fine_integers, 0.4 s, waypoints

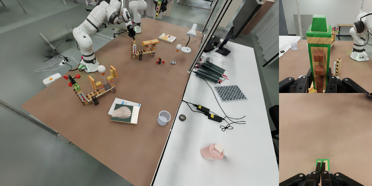R 137 168 68, 49 -11 -86, -26 -97 -2, 6. L 402 232 424, 1 -97 -26, -100 -1 1, 32. Camera 865 -1173 860, -23 55 -80, 89 46 6
13694,16846,6829,29637,-3948,8022,609,40225,23242,42371,14137,-13857,10751,3213

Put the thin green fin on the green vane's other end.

13338,15777,7809,29488,-3910,7809,0,40243,23240,42378,14118,-13934,10670,29
